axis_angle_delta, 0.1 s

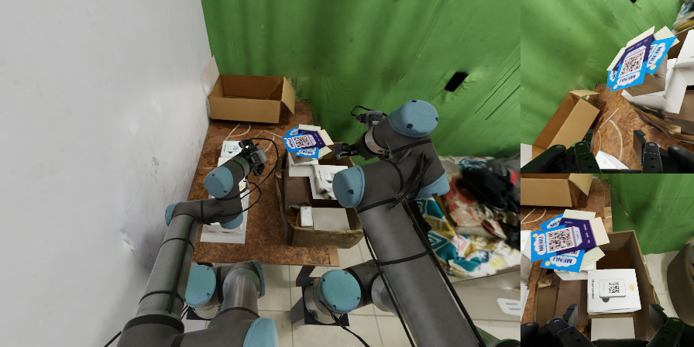R 373 -282 429, 47 1 -88, -2 -100 -2, 87. L 456 42 363, 83 -32 -45, -55 -45 -70, 52. Camera -126 3 962, 62 4 -78, 4 -100 -2

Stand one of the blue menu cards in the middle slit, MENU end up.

left position: 3.0 -3.6 -1.9; rotation: 0.41 -0.55 -0.73 24.2; gripper: 4.5
